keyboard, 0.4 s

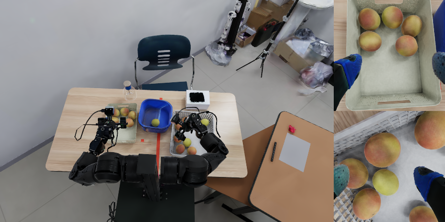R 106 1128 492, -26 96 6, 49 8 87, 70. L -267 1039 535, 4 70 71, 100 -6 1, 79. Camera 1231, 2 87 49, 100 -2 0

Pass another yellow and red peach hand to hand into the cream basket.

R> a5 f56 w2
